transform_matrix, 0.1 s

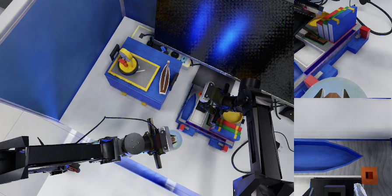R 458 -116 64, 0 62 -78, 100 -1 -1, 35. L 259 -50 119, 54 -75 -38, -81 -58 -1, 15. Camera 176 10 828, 25 12 -96, 42 -91 0
right matrix: 0.013 1.000 0.002 0.458 0.785 -0.012 0.620 -0.116 0.620 -0.006 -0.785 0.064; gripper: 0.035
left matrix: 0.212 -0.811 0.545 0.259 -0.310 -0.584 -0.750 -0.050 0.927 -0.010 -0.375 0.119; gripper: 0.015

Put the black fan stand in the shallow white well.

right matrix: 0.023 1.000 0.004 0.459 0.792 -0.021 0.611 -0.118 0.611 -0.011 -0.792 0.060; gripper: 0.036
left matrix: 0.212 -0.812 0.544 0.259 -0.310 -0.584 -0.750 -0.050 0.927 -0.009 -0.375 0.119; gripper: 0.044
